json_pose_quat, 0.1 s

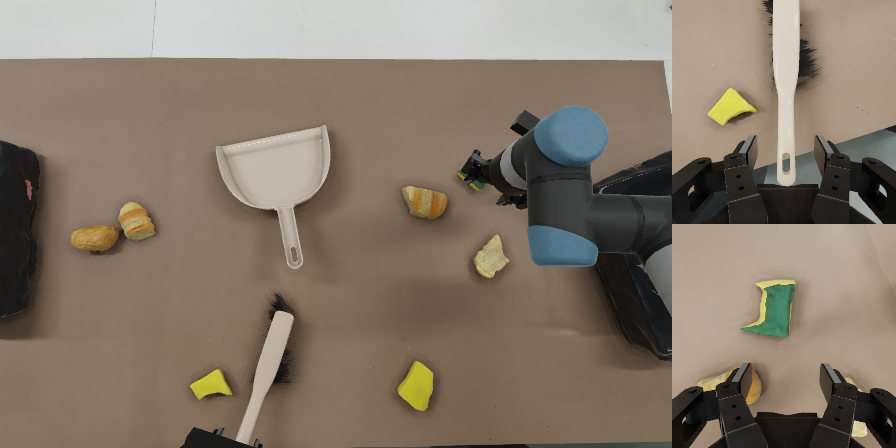R 630 -300 91, 0 0 -100, -58 -82 0, 61. L 216 144 160, 15 -5 -99, -32 -95 0, 51. Camera 449 2 874, 15 -2 -99, -2 -100 2
{"right": {"position": [0.630, -0.300, 0.091], "rotation": [0.000, -0.953, 0.302, -0.001], "gripper": 0.061}, "left": {"position": [0.216, 0.144, 0.160], "rotation": [0.012, 0.984, -0.161, 0.079], "gripper": 0.051}}

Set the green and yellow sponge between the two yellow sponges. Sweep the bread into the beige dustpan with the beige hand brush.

{"right": {"position": [0.675, -0.317, 0.082], "rotation": [0.000, -0.952, 0.306, -0.001]}}
